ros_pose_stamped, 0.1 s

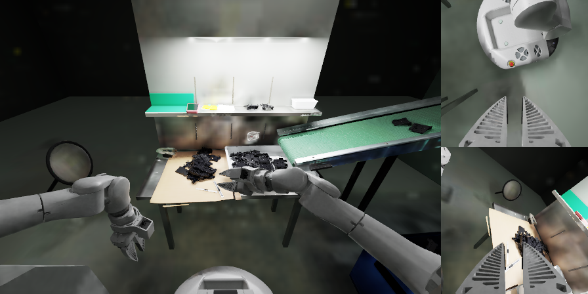R 349 13 258, 59 64 -49, 74 -20 64, 35. L 149 333 66, 0 0 -100, -97 25 0, 29. Base. Camera -233 23 759, 86 -1 -51, 0 -100 0
right_pose: {position: {x: 0.3489, y: 0.0134, z: 0.2575}, orientation: {x: -0.587, y: -0.631, z: -0.507, w: 0.001}}
right_gripper: {position: 0.0347}
left_pose: {position: {x: 0.1487, y: 0.3333, z: 0.0662}, orientation: {x: 0.613, y: -0.790, z: -0.002, w: 0.000}}
left_gripper: {position: 0.0294}
base: {forward: 0.0000, left: 0.0000, turn_left: 0.000}

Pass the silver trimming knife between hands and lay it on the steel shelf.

right_gripper: {position: 0.0353}
left_pose: {position: {x: 0.1489, y: 0.3332, z: 0.0663}, orientation: {x: 0.614, y: -0.789, z: -0.001, w: 0.001}}
left_gripper: {position: 0.0299}
base: {forward: 0.0081, left: -0.0040, turn_left: 0.000}
